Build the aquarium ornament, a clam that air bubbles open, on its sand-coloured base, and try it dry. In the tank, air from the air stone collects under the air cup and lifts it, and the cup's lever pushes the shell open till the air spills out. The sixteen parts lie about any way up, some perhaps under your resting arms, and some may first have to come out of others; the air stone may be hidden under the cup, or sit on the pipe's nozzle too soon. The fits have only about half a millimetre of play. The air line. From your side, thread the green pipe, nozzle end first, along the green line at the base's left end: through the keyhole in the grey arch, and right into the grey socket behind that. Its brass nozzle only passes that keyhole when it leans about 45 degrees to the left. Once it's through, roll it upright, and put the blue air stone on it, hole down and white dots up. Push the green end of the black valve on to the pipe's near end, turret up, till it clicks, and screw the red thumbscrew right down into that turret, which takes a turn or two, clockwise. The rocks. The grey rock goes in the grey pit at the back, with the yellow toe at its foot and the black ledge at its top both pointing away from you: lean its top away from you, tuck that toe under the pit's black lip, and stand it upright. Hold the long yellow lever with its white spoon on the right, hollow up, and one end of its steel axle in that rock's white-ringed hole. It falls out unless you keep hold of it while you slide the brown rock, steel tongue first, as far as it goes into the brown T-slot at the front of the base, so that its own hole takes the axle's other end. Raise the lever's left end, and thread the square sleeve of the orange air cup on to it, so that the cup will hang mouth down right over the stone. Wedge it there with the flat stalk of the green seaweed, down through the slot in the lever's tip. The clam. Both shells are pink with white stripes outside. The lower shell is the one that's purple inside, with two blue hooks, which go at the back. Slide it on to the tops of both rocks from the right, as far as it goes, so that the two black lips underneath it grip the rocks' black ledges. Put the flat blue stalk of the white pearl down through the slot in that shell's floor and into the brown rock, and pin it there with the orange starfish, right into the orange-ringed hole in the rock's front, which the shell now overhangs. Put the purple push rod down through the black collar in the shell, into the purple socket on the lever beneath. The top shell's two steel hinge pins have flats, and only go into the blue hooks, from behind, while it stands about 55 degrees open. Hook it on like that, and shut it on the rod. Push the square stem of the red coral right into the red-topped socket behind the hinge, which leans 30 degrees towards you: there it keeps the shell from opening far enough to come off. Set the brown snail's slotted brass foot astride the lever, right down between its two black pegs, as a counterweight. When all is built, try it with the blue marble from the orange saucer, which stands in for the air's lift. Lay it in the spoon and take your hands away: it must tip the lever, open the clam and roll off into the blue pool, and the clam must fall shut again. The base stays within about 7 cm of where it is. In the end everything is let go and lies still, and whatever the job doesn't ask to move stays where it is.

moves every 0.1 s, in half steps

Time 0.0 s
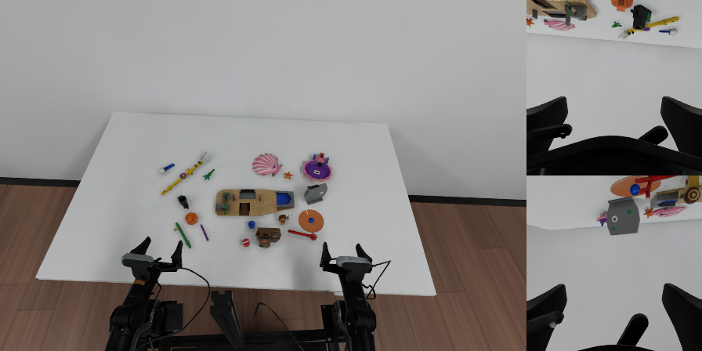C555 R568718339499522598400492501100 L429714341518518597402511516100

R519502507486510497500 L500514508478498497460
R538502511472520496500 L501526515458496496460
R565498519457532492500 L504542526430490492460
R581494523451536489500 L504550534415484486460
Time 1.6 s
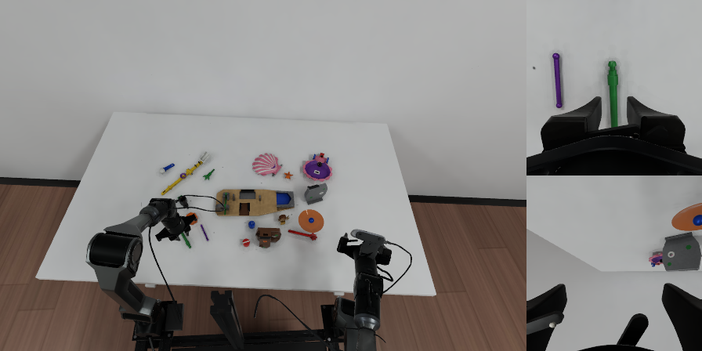C555 R586719343527557577405505530100 L432753360506600503416507446026

L505520503499494498500
L504508501
L503506497
L501506496
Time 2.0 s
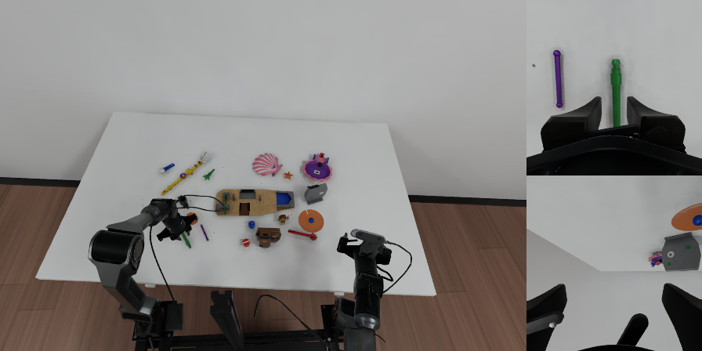C555 R586718343527557577405505530100 L433754361506600504416507446026

L501506496
L501504496
L501502496
hold
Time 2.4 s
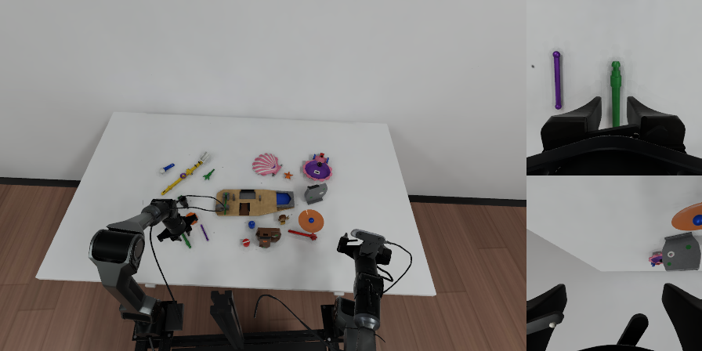C555 R586718343527557577405505530100 L433754361507600503417507444026

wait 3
L502508500
L502518500500502500500
L501516502
L501516504
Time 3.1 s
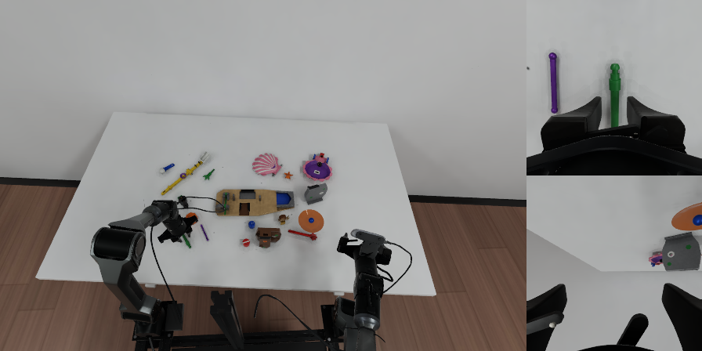C555 R586718343527557577405505530100 L433756360507600502418507444026

L501514504500504500500
L501514502
L501516502
L501516502502506500500
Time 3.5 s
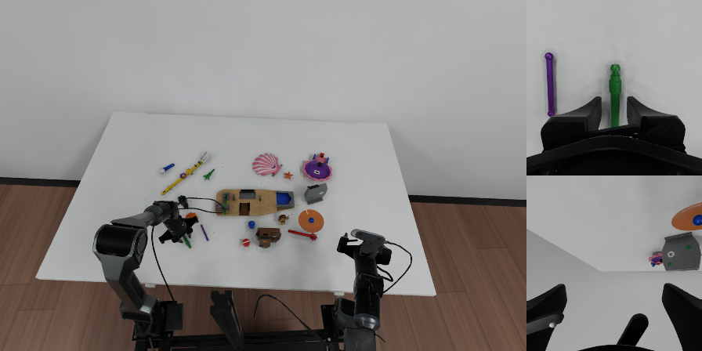C555 R586718343527557577405505530100 L433759361507600502418507444026

L501516502502506500500
L501510502
L501506502
hold
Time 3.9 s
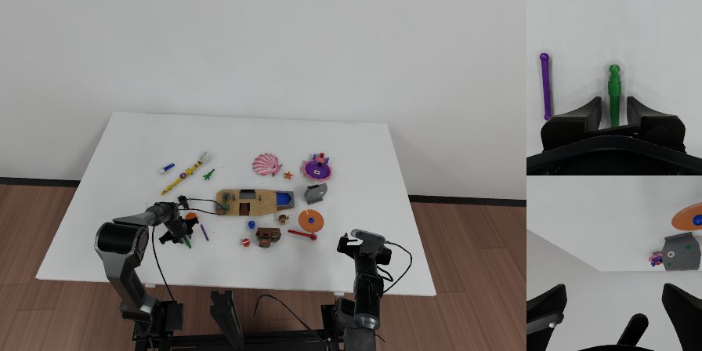C555 R586718343527557577405505530100 L433761361507600502417507444026

hold
hold
L502502500
L504506501
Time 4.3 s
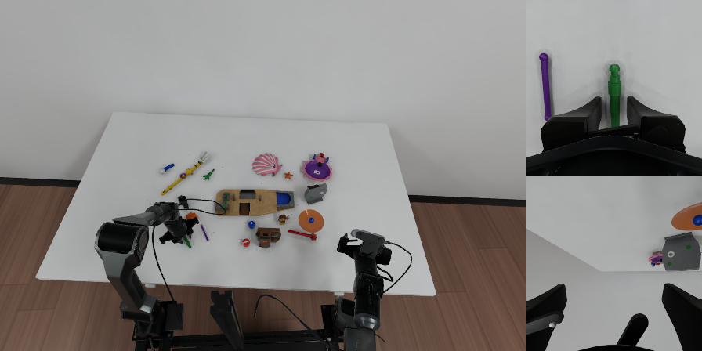C555 R586718343527557577405505530100 L433761361507600503417507445026

L504506501
L502504500
L502504500
L502504500
L502504500
L502504500
L502504500
L502504500
L502502500500502500494
L502500500500502500494
L502502500500502500489
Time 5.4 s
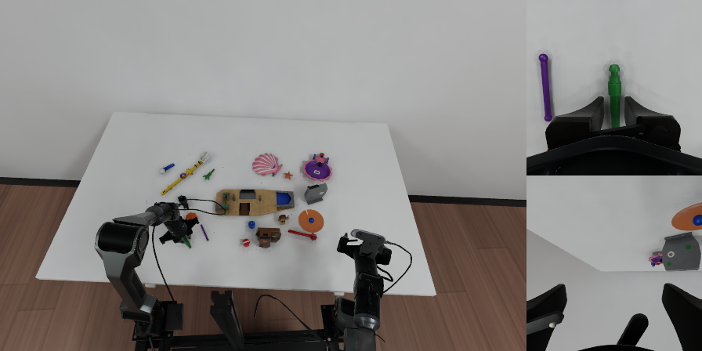C555 R586719343527557577405505530100 L433761361507600503416507446019

L502502500500500500489
L502500500500500500491
L502500500500500500493
L502500500500500500495
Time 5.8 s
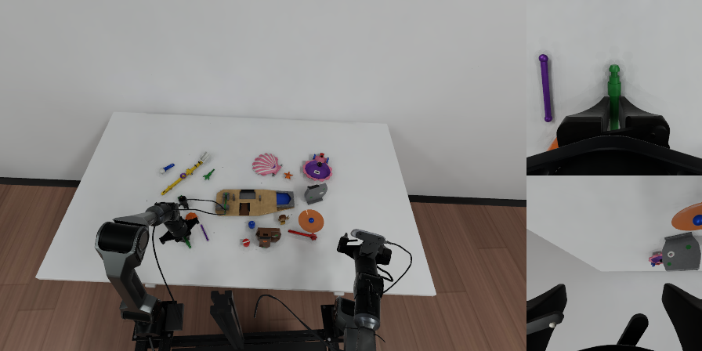C555 R586719343527557577405505530100 L433761361507600503416507446009

L502500500500500500495
L502500500500500500495
R472486514512484495460 L506466501506508499495
R446472528524468487460 L511434505513516499504
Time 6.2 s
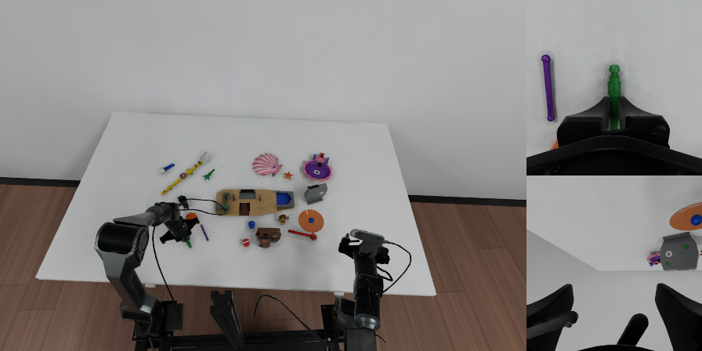C555 R584718344524556580404505526076 L434759361507600504415508447009

R411452547536452486460 L534410512537540499500
R392436559546442486460 L554402517556562499500
R373426560547440493472 L568402524571578502500
R363424558543438500489 L573402530579582504500
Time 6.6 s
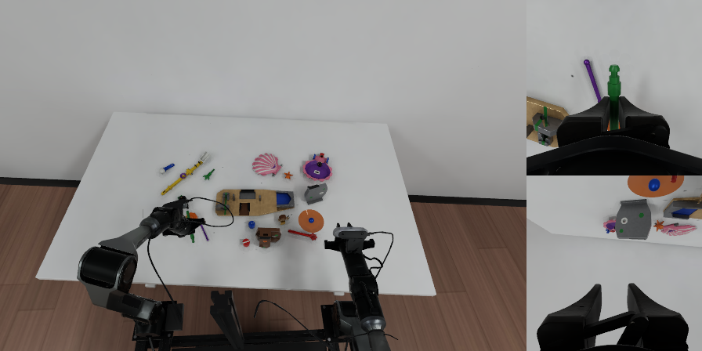C555 R567709353499536593400508496026 L442745363514595529403519483009

R357430550533438508500 L578398535583580507500
R354428546528438513500 L580396535584578510500
R354426544523438518500 L582392538585574516500
R353428539516434520500 L583390538586570520500
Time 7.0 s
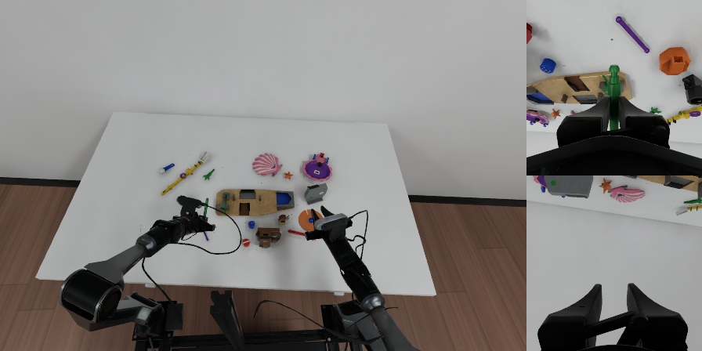C555 R545699362467522592406505465025 L456730368529576558406510534009

R348436534505430522500 L583390540583564522500
R351442529499430522500 L583392538584560526500
R361448525493430521500 L582396536582552528500
R367454522489428520500 L578398535580546527500
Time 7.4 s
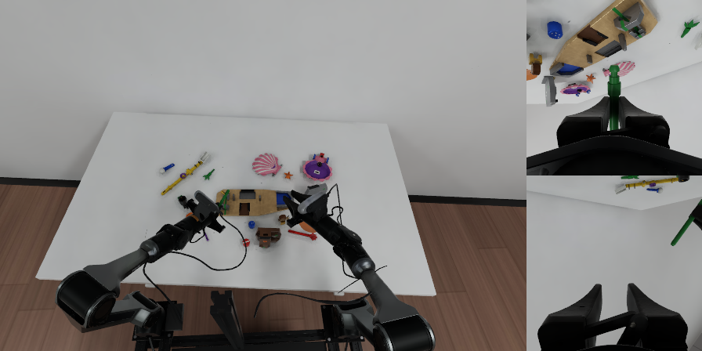C555 R522691369434518573426495433025 L470716373543553573425477561009

R378468521489438514500 L573402538576536526500
R389480519490450508500 L575400538576530526500
R409496520493470503500 L576402536574526526500
R423502521498484501500 L570408533570520525500
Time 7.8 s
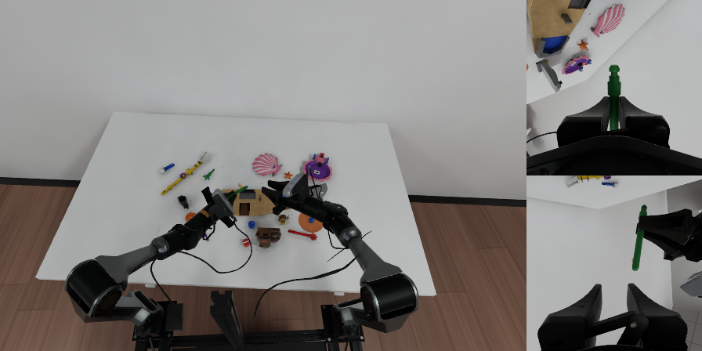C555 R505688374417517553444487418025 L482704379552531580444442559009

R452504511500492502500 L559420530559514518500
R478500507 L550428524552510516500
R493496503 L531446518535504508500
R496496501 L516462510520502503500
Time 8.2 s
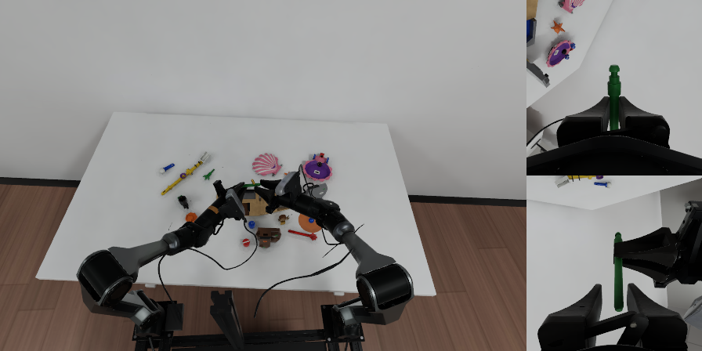C555 R501689375416517551446487417025 L490697382555517582454424547009

R496496501 L504472507511500496500
R496496499 L503476505507500496500
L503476505505498495500
L501478504505498495500
